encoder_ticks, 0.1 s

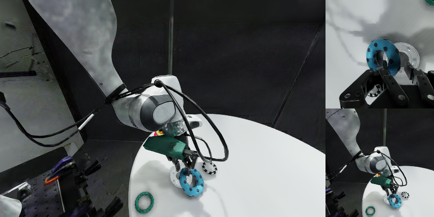R joints -15 27 -10 -128 -30 160 -5, 506 -258 56, 1 -28 -96, -19 94 -28, 41. Camera 254 -417 473, 60 64 -48, 72 -69 -1
1882,2359,1930,596,1705,3863,1986,41

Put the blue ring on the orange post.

2126,2347,1713,543,1424,3911,2333,40
